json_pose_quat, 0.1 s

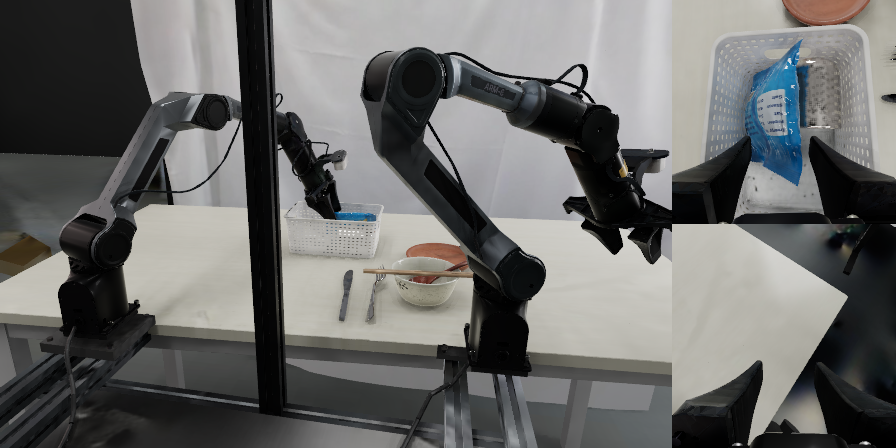R 93 -496 161, 25 -52 -82, -83 -55 10, 48. L 455 3 87, 10 -46 -88, -99 4 -13, 53. Camera -616 -167 413, 94 14 -31, 15 -99 0
{"right": {"position": [0.093, -0.496, 0.161], "rotation": [0.182, 0.848, -0.437, 0.239], "gripper": 0.048}, "left": {"position": [0.455, 0.003, 0.087], "rotation": [0.125, 0.660, -0.711, 0.210], "gripper": 0.053}}

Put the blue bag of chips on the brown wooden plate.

{"right": {"rotation": [0.182, 0.848, -0.437, 0.238], "gripper": 0.049}, "left": {"position": [0.460, -0.004, 0.078], "rotation": [0.120, 0.656, -0.712, 0.217], "gripper": 0.054}}
